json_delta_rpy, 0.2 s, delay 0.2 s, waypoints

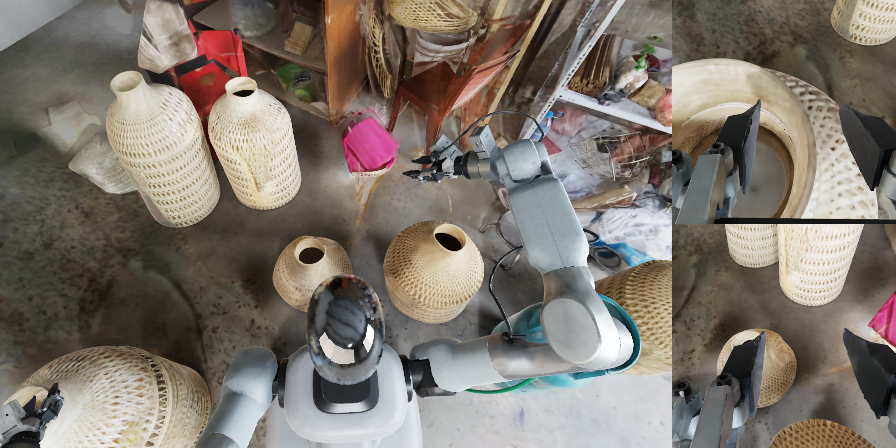R 512 -205 910, 48 63 -62, 79 -61 0, 49. L -14 733 741, 64 43 -63, 56 -83 0, 50. Camera -82 18 1651, 49 -1 -87, -3 -100 -1

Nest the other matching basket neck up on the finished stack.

{"right": {"position": {"x": 0.0, "y": 0.8, "z": 0.4}, "rotation": {"roll": 0.0, "pitch": 0.0, "yaw": 0.1}, "grip": 0.55}, "left": {"position": {"x": -1.1, "y": 2.0, "z": 49.0}, "rotation": {"roll": -0.6, "pitch": 1.0, "yaw": 1.0}, "grip": 0.55}}
